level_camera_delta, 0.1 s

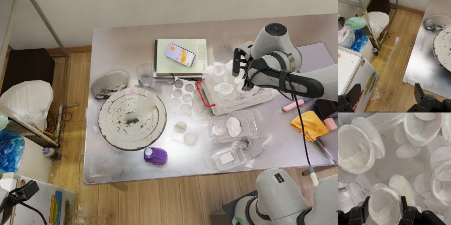R 347 957 565, -1 100 0, 17 0 99, 52. L -417 685 68, -19 87 46, 91 -2 41, 90. Camera 1100, 0 92 40, 100 0 0

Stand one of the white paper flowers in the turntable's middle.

R500499499500500500459
